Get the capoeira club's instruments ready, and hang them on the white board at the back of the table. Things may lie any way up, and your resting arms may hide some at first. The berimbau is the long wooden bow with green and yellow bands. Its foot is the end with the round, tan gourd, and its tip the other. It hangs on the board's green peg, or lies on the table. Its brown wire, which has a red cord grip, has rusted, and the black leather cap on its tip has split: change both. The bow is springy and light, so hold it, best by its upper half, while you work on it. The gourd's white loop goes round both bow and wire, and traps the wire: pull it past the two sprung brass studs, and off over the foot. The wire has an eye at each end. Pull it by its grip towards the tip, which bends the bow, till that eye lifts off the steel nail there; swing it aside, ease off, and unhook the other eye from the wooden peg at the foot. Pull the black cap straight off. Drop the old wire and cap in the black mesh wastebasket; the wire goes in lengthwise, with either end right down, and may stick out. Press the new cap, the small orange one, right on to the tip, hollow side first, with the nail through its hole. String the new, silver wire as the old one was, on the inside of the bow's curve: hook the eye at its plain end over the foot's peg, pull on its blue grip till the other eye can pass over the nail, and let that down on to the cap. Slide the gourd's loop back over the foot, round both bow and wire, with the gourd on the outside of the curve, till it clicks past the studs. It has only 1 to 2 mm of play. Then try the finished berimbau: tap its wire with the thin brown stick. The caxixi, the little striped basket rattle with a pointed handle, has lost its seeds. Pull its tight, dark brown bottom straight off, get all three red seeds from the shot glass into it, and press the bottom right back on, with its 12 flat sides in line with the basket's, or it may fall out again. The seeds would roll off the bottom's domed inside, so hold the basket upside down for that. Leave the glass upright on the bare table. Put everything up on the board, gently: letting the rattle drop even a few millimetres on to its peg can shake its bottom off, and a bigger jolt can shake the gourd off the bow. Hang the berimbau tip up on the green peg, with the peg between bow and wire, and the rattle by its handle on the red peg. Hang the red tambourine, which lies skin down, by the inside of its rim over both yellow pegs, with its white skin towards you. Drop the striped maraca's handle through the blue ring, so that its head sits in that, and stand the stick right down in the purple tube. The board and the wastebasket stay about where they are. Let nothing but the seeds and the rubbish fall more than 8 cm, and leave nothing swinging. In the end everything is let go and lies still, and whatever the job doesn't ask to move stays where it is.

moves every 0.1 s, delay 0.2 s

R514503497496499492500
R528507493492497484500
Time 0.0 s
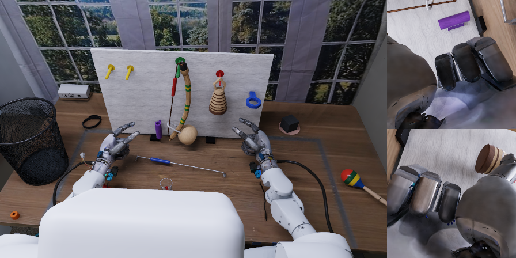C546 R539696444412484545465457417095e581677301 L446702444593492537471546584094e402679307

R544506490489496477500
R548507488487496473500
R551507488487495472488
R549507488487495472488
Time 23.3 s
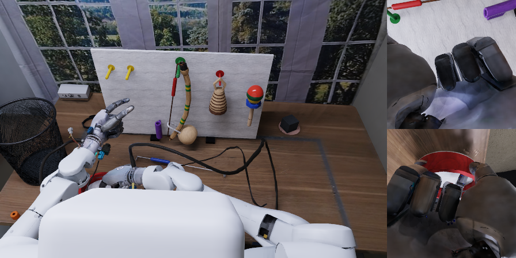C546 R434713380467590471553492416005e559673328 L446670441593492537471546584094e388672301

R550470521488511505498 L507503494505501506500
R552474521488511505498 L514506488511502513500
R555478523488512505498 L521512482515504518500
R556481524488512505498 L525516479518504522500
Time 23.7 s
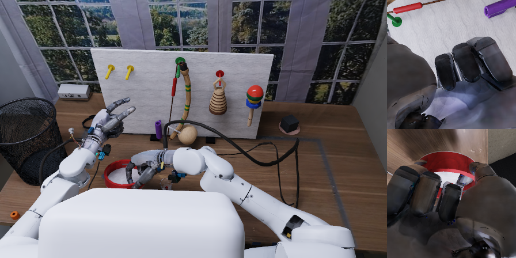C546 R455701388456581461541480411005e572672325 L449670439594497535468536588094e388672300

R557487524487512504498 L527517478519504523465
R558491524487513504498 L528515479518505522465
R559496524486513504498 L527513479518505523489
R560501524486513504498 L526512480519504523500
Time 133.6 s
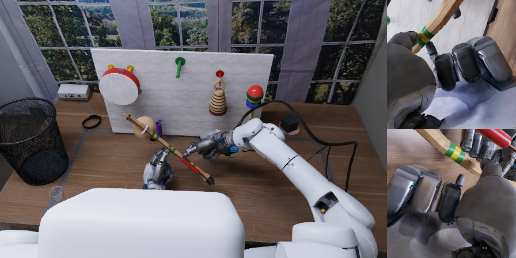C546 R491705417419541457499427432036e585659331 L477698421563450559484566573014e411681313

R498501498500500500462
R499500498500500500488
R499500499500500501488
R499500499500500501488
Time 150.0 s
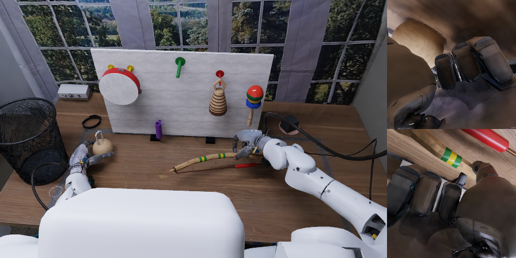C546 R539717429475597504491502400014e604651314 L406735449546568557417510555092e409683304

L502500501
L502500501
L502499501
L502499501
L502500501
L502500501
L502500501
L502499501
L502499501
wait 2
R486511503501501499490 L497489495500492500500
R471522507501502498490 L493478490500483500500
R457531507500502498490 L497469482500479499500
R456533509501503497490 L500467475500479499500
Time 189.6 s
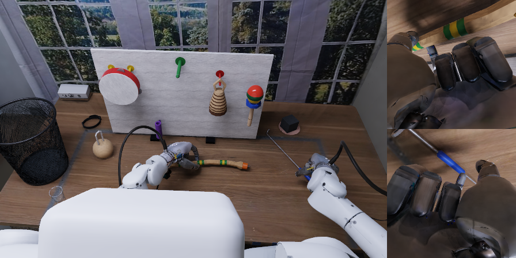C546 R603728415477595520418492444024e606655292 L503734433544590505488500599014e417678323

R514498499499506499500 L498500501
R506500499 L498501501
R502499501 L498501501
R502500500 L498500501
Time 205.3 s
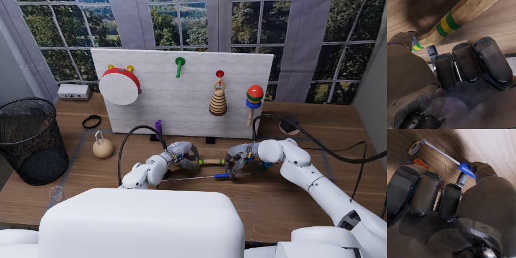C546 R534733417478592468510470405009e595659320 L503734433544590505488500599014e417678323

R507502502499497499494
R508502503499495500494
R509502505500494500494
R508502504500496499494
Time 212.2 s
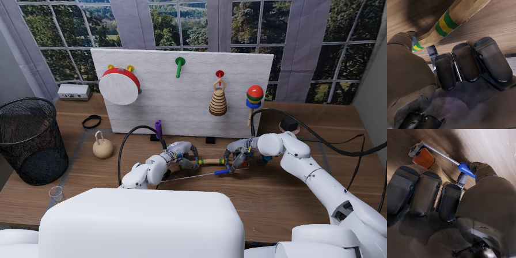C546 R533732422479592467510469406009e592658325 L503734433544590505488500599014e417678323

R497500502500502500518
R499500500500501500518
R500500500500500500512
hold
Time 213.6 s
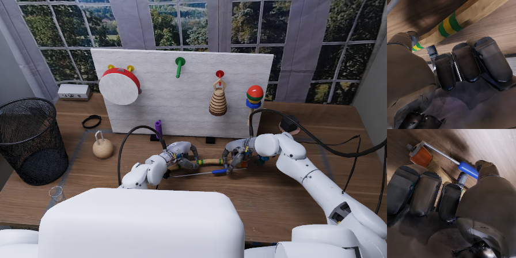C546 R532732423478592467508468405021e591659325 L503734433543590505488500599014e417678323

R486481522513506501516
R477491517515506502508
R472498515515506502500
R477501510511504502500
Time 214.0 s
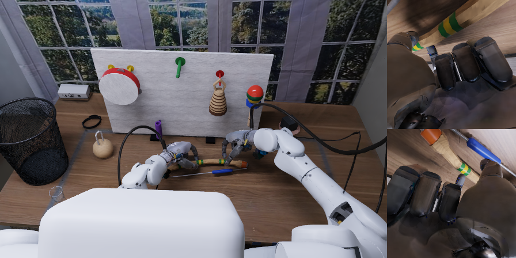C546 R530725430476595481502481402036e591660324 L503734433543590505488500599014e417678323

R482501506508503501500
R492502503504502500500
R495502499
hold
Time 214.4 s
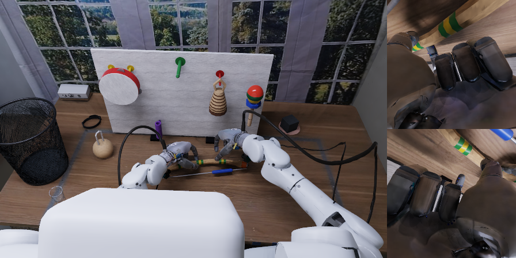C546 R522724436474597498496497400036e588665321 L503734433543590505488500599014e417678323

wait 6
R497508499
R495516498499500500500
R495522496
R496522498
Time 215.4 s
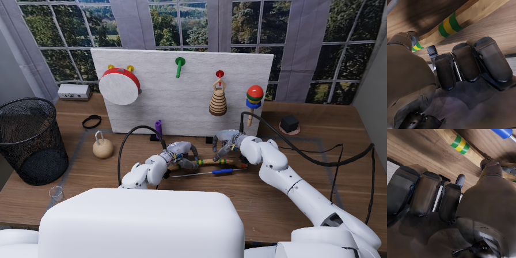C546 R520727435474596497496496400036e586666321 L503734433543590505488500599014e417678323

R497516499
R498510499
R500504500500500500462
R501502500500500500462
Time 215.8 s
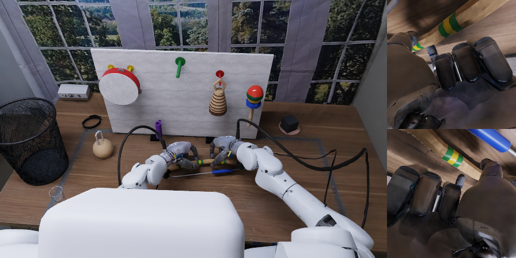C546 R519733435474596497496495400036e584667321 L503734433543590505488500599014e417678323

R501500500500500500488
R501500500500500500488
R501500500500500500488
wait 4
L500500500500500500528
L500500500500500500528
L500500500500500500518
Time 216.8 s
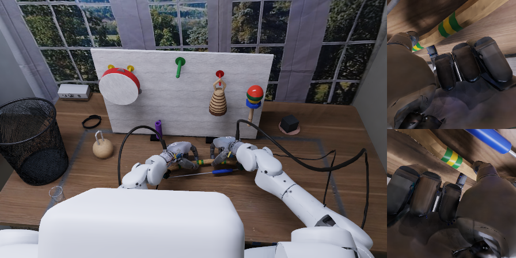C546 R519734435474596497496496400015e584667321 L503734433544590505488500599018e417678323

hold
hold
hold
hold
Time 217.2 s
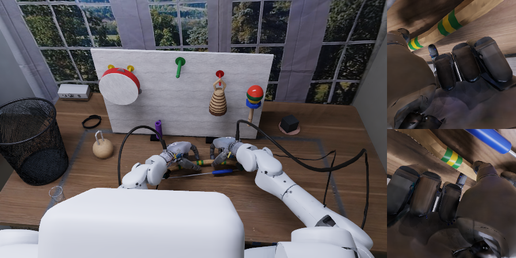C546 R519734434474596497496496400015e584667321 L503734433544590505488500599037e415678323

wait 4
L494488499
L489477498
L470475496501497499540
L455481492501494498540
L440493487501490498533
L435500485502489498519
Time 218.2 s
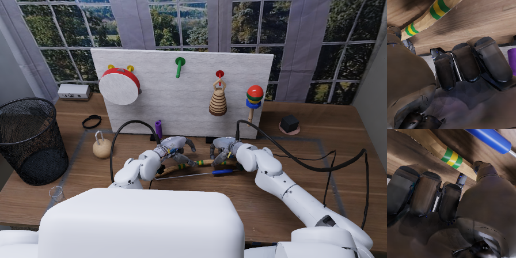C546 R519734434474596497496496400015e584667321 L493724432545589508484499599074e408678318

L431504484502487498508
L428504485501486497500
L428503488502485497500
L427503491502484497500
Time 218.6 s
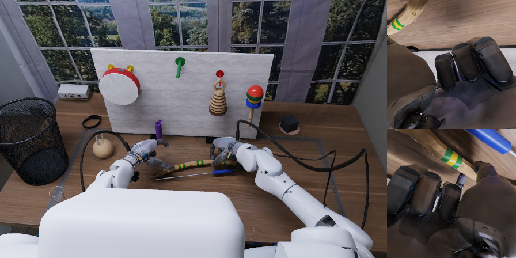C546 R519734434474596497496496400015e584667321 L470723429546587518469497595092e398678305

L429503492502482496500
L429503494503481496500
L430503498503479496500
L430503502503478495500e504503482
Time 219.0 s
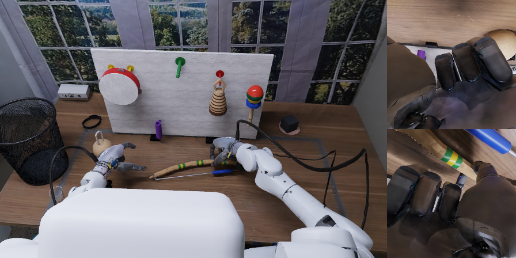C546 R519734434474596497496496400015e584667321 L438723427544583535445495583092e392677291

L432502510504475493500e513508493
L433501516505472494500
L452501524505472493500
L469498531505474493500
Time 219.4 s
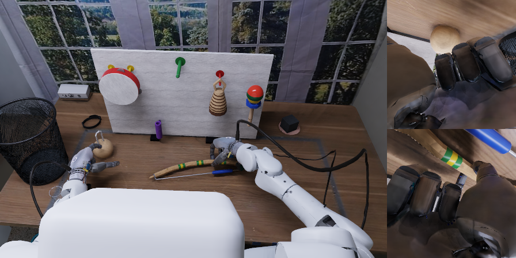C546 R519734434474596497496496400015e584667321 L410723431534577554419495559092e397680288

L488497531504481494500
L499496528503487495500
L503498516502493497500
L503499507
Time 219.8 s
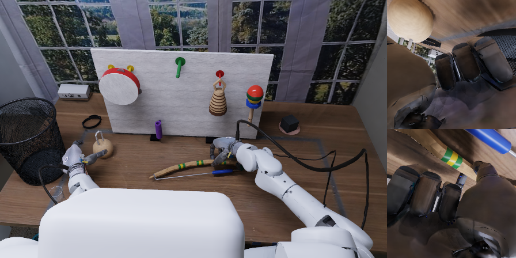C546 R519734434474596497496496400015e584667321 L401723442522572566405500532092e409685296

hold
hold
hold
hold
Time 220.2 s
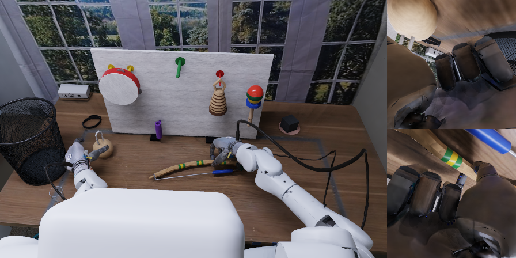C546 R519734434474596497496496400015e584667321 L402723443522571567405501530092e412685299

L503508503500506500500
L506516507500512501500
L504524508500515501500
L504527509499515501500
L502521507499510501500
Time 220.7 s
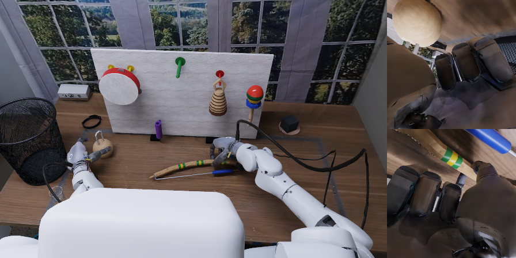C546 R519734434474596497496496400015e584667321 L405728446531570564410500543092e409684300

L501514506500506501500
L503510505500504500500
L502509504500503500500
L501505502500502500460
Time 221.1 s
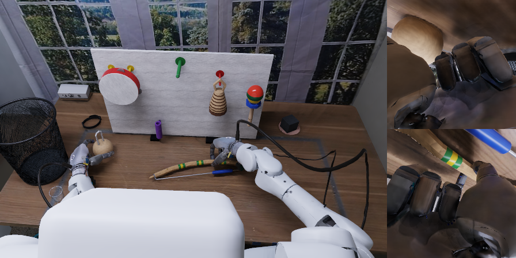C546 R519734434474596497496496400015e584667321 L406735448537571560415500553092e406682304

L500502501500501500460
L500500500500500500460
L500500500499500500460
L500500500499500500460
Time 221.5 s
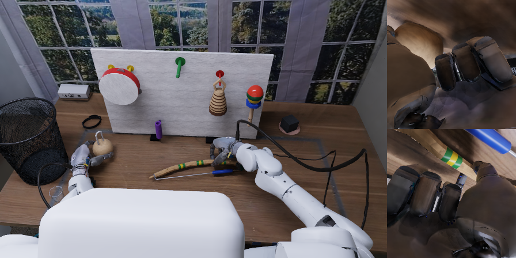C546 R519734434474596497496496400015e584667321 L406736449538571560416499554077e406682305

hold
hold
hold
hold
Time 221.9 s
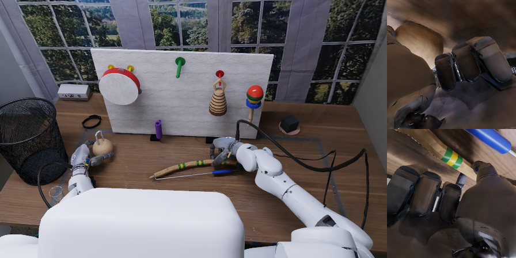C546 R519734434474596497496496400015e585667321 L406736449538571559416500554077e406682305

R514488496 L505490497500496500490
R527476493502501500490 L509479494500492500490
R537467493504501501490 L518477490501500507490
R537465489504500502490 L522482488501508514490
R531472491504501501490 L521490487501515519490
R521479493 L523495486500519522490
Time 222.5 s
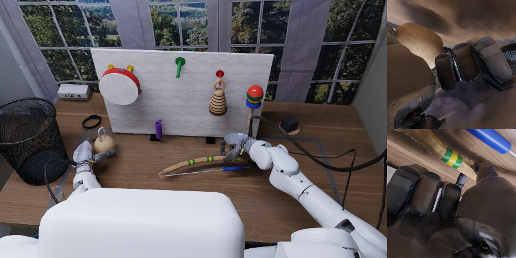C546 R533723431473596500495499400015e594663315 L411727446530574560416491553077e404682301

R507490495 L522497486499521523490
R502498498 L523497486499521523490
R498501498 L522496487500521523490
R498501498 L523496487500521523490
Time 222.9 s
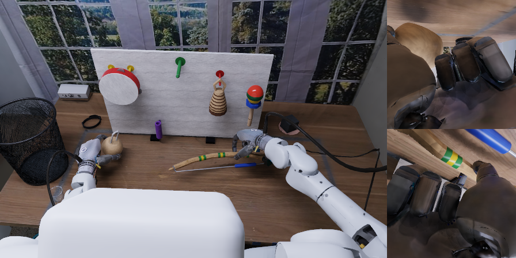C546 R538717430473596503494501400015e599659310 L419725441520582553441467573077e394677298

R498501498 L523496487500521523490
L523494488500521523490
L522493489500521523490
L522493489500521523490
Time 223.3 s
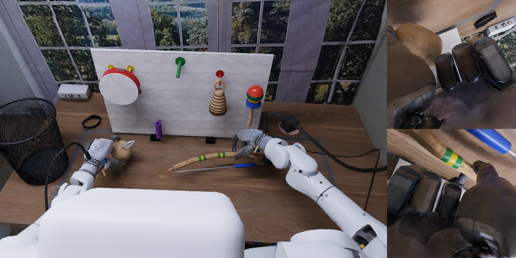C546 R538717429473596503494501400015e599659310 L428723436507587549478453586077e384668300

L522492489500521523490
L522492490500521523490
L522491490500521523490
L522491490501521523490
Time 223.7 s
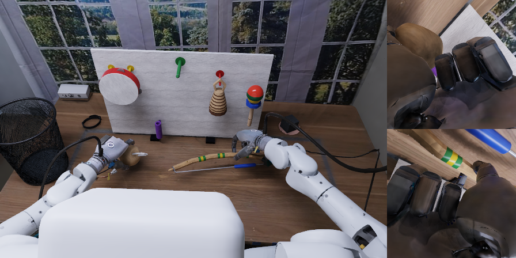C546 R538717429473596503494501400015e599659310 L437721431493587549521453586077e377659304

L522490491501521523490
L522490491500521522490
L523489492500521522490
L522489492501521523490
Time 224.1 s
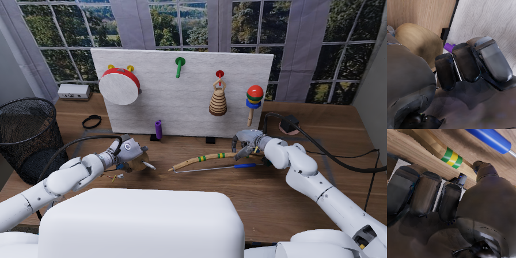C546 R538717429473596503494501400015e599659310 L445720425480582553559467574077e374653312

L524489493501520522490
L526488493501520520490
L528490500501515514490
L527492507501509508490
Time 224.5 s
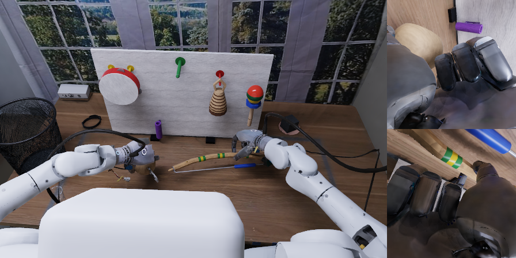C546 R538717429473596503494501400015e599659310 L452718422471575560582487555077e376649319

L524495509501504503490
L519497510
L510499506
L504500503
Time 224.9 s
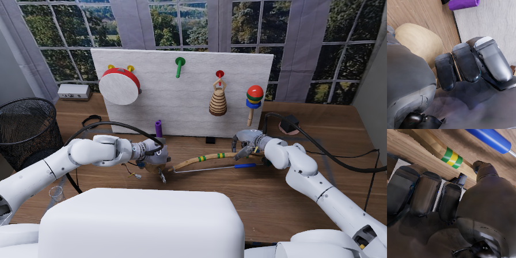C546 R538717429473596503494501400015e599659310 L462715423471571564589496546077e381651327

hold
hold
hold
hold
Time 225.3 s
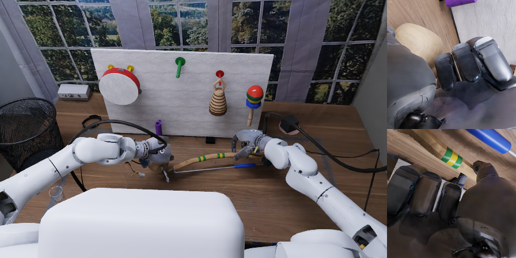C546 R538717429473596503494501400015e599659310 L464715424471571564589496545077e384652329

L503501502500500501490
L507501505500499502490
L510501505
L510500504
L507500503
L506500503
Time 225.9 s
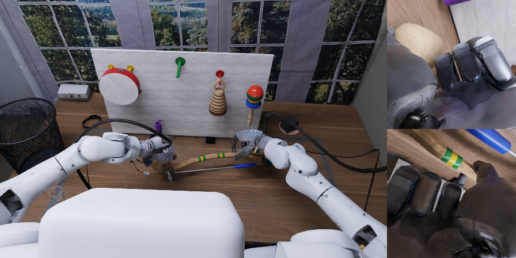C546 R538717429473596503494501400015e599659310 L467716426469570564589497546077e386653331

L507499504
L507500504
L504500502
hold
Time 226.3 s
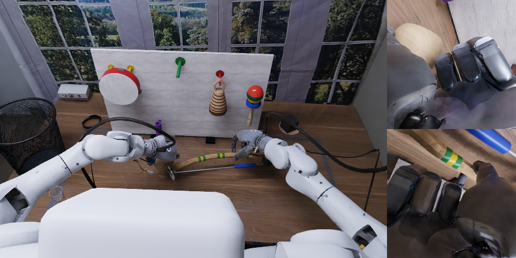C546 R538717429473596503494501400015e599659310 L469716427469570564589497546077e388654333

hold
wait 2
L503500502
L506500503
L508499504
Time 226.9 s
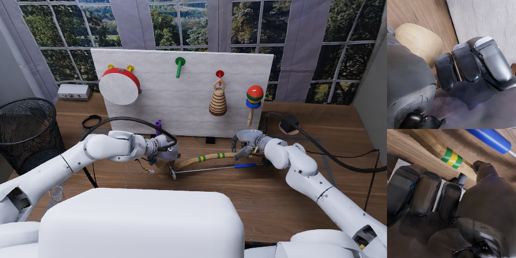C546 R538717429473596503494501400015e599659310 L470716427469570564589497546077e389654334

L508499504
L506500503
L506500503
L506500503
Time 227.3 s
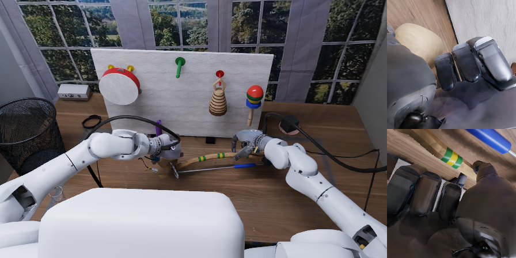C546 R538717429473596503494501400015e599659310 L473716429469570564589497546077e391654335

L505499502
L503499501
hold
hold
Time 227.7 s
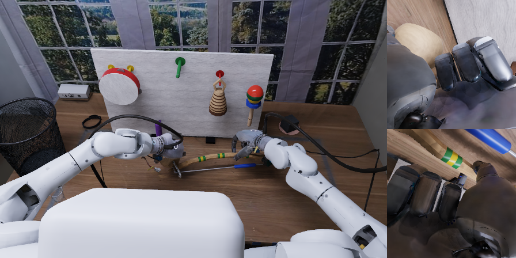C546 R538717429473596503494501400015e599659310 L474716429469570564589497546077e393655336

hold
L506500502
L511500504
L515500505
L515500505
L515500504
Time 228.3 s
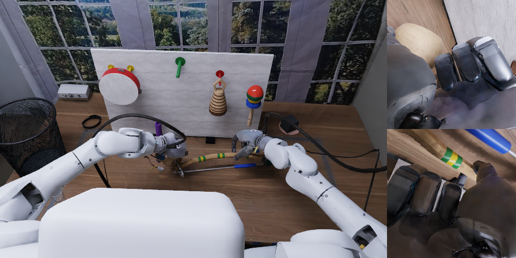C546 R538717429473596503494501400015e599659310 L478716431469570564589497546077e395656338

L515500504
L514500504
L512500504
L509500503
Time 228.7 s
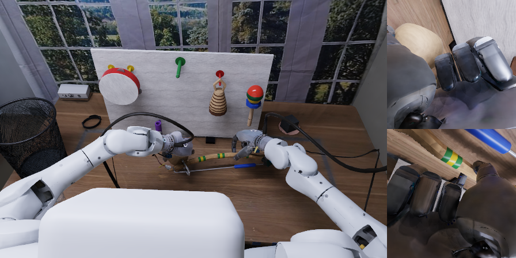C546 R538717429473596502494501400015e599659310 L483716432469570564589497546077e399656340

L505499502
L506499502
L507500502
L508500502
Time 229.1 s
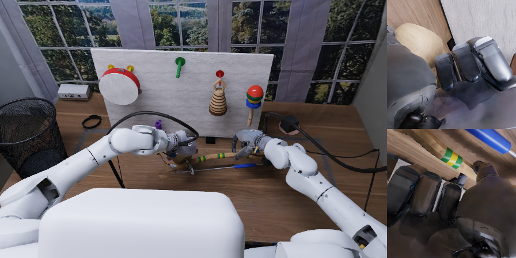C546 R538717429473596502494501400015e599659310 L486716433469570564589497546077e402657342

L507500503
L504500502
hold
hold
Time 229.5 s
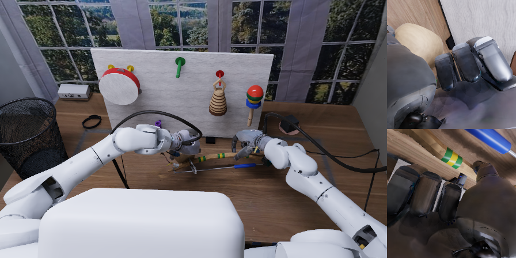C546 R538717429473596502494501400015e599659310 L488716434469571564589497546077e404657343

hold
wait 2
L500499501500500500521
L500499501500500500521
L500499500500500500516
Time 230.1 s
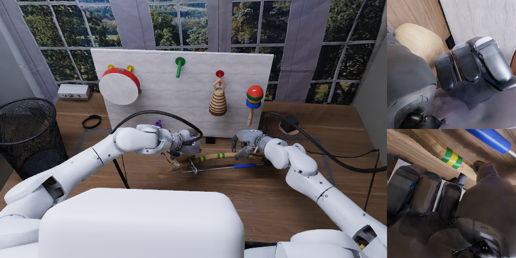C546 R538717429473596503494501400015e599659310 L489716434469570564589497546077e404657343

hold
hold
hold
hold
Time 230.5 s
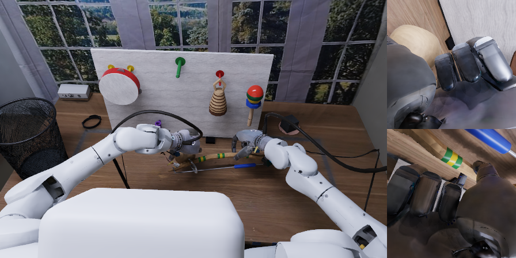C546 R538717429473596502494501400015e599659310 L488716434469570564589497546092e404657343

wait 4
L504492492
L508483484
L512476477500500498500
L511474473499498497500
L502483470494490490500
L495492469491483483500
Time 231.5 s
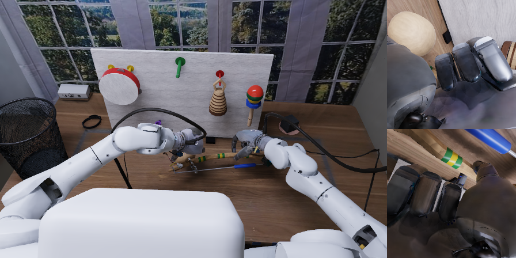C546 R538717429473596502494501400015e599659310 L491709427469571563588497547092e402658341

L487505469489480481460
L487511468488479480460
L486515468487479480460
L486516467487479480472
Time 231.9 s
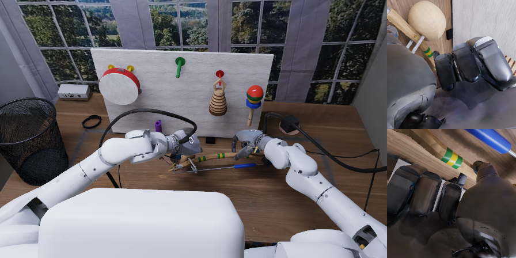C546 R538717429473596502494501400015e599659310 L489705414476587543569484570052e396665328

L485518467487479480489
L486520466487478480500
L486523466487478480500
L487525465487479480500
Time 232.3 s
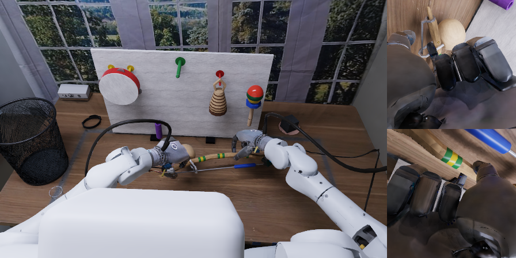C546 R538717429473596502494501400015e599659310 L484710402493597522539483590023e392672309

L487527465487479480500
L487529465487479480500
L488530467488480481500
L489530470488482483500
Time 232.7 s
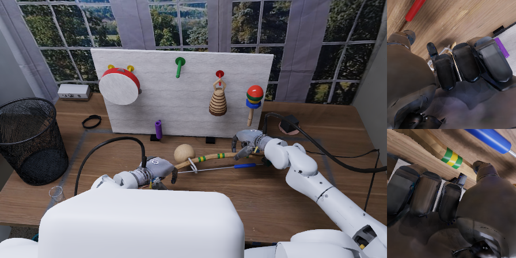C546 R538717429473596502494501400015e599659310 L479719390519598506507492599023e392677287

L491525476491487488500
L492520483494490491500
L495511491496494495500
L497506496498498499500
